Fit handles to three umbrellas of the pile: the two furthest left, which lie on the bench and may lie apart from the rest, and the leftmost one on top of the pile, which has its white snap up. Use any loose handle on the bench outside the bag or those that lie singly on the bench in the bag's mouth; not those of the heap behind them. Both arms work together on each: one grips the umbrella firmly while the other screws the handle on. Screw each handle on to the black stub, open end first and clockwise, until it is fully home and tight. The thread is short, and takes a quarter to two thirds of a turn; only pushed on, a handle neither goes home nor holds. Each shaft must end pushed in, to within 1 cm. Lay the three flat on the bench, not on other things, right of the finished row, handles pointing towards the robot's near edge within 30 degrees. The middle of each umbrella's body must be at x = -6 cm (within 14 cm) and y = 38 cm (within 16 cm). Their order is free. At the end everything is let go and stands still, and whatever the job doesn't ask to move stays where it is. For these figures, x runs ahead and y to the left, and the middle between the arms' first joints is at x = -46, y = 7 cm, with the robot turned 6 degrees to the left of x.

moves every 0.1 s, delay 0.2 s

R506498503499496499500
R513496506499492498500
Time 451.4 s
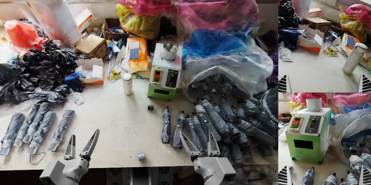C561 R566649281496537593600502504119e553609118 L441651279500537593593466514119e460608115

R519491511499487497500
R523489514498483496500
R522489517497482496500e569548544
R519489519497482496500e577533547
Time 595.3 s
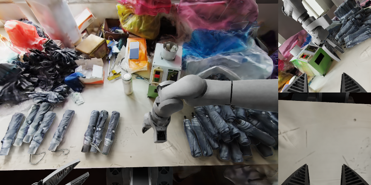C561 R521674281491599494400491495058e599557259 L452636244574520564536568436059e393568132

R535505493503498498500e525504482
R536507493503498498500e526507480
R534508491502499497500
R532512492501499497500
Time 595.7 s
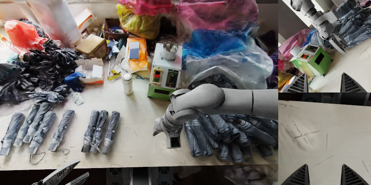C561 R535676279495600498400495491058e608557252 L452636244574520564536568436059e393568132

R533516494502498498500
R527515494
R523518495500500500500
R524523498501500499500
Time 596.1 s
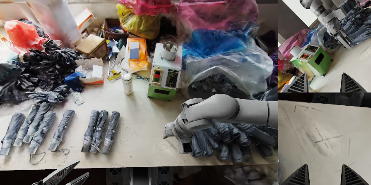C561 R547681276498600501401498489058e616560246 L452636244574520564536568436059e393568132

R520521497
R514520496
R512520497
R511519497
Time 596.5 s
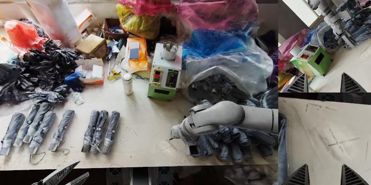C561 R554688277499600502401499489058e620563242 L452636244574520564536568436059e393568132

R509516497e503513496
R508513497e503511497
R506511498
R505509499
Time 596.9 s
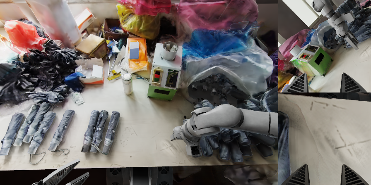C561 R558693276499600502401499489058e621566241 L452636244574520564536568436059e393568132

R505509498
R505508497
R505508497
R504508498
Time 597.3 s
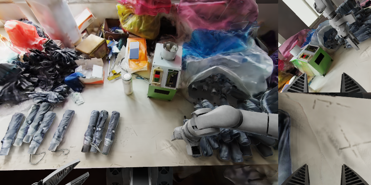C561 R559696277499600502401499489058e621568240 L452636244574520564536568436059e393568132

R504508498
R503506497
R502504497
R502503497
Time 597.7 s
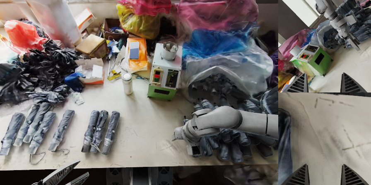C561 R560697277499600502401499489058e621568240 L452636244574520564536568436059e393568132

R502503498
R502503498
R501503498
R501502498
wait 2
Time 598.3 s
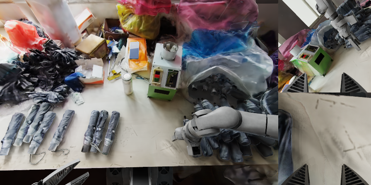C561 R561698276499600502401499489058e621569240 L452636244574520564536568436059e393568132

hold
R502500500
R504500500
R507500501
R508499502
R509498503
R509498503
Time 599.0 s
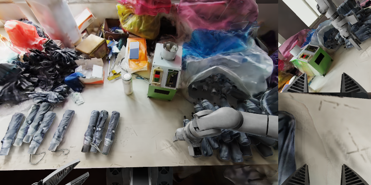C561 R563699276499600501401499489058e622569239 L452636244574520564536568436059e393568132

R509498503
R510499503
R509499504
R509499504
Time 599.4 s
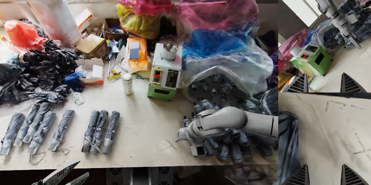C561 R566699276499600501401499489058e623569237 L452636244574520564536568436059e393568132

R501496503
R495494502
R485489501
R478485502
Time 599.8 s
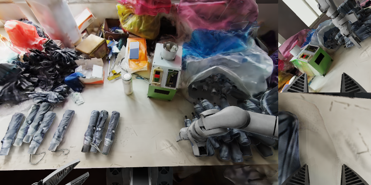C561 R567698276499600501401499489058e623568237 L452636244574520564536568436059e393568132

R474469502
R474455501
R474447504e496483505
R474445504e494480506
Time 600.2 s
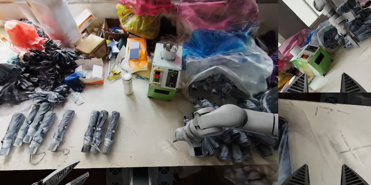C561 R557688274499600500401499489058e622565239 L452636244574520564536568436059e393568132

R480456501
R484464503
R492479504
R497491504
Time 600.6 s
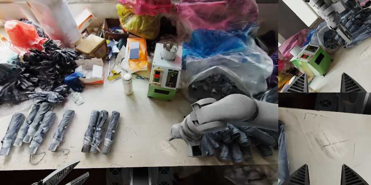C561 R549671274499600500401499489058e620558241 L452636244574520564536568436059e393568132

R499497502
R499497502
R499497502
R500497502
R500498501
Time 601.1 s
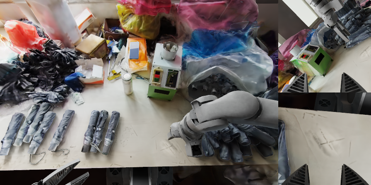C561 R548669274499600501401499489058e619557241 L452636244574520564536568436059e393568132

hold
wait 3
R506510506
R512520512
R516529513
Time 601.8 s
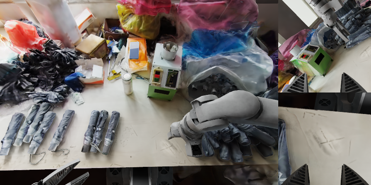C561 R549669276499600502401499489058e619557241 L452636244574520564536568436059e393568132

R518532511
R519533511
R512523505
R511524503
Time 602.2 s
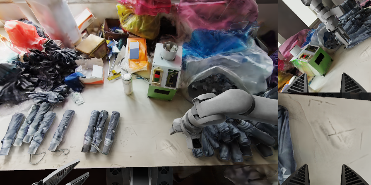C561 R555679283499600503401499489058e619562242 L452636244574520564536568436059e393568132

R514530506
R515532505
R513533500
R511535497
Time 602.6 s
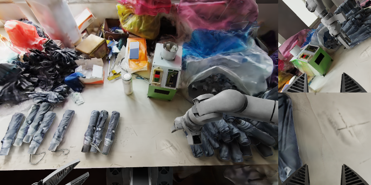C561 R559689287499600503401499490058e619566243 L452636244574520564536568436059e393568132

R513526496
R514514496
R517507497
R517505497
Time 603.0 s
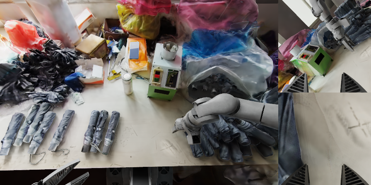C561 R563697288498600502401498489058e619570243 L452636244574520564536568436059e393568132

R514503497
R512503497
R509503498e502505496
R506503498
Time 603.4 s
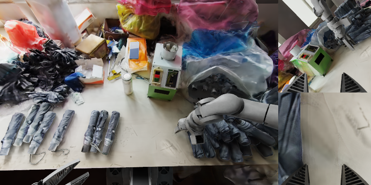C561 R567697288498600502401498489058e620570242 L452636244574520564536568436059e393568132

R500500497
R495497496
R484491496
R476485498
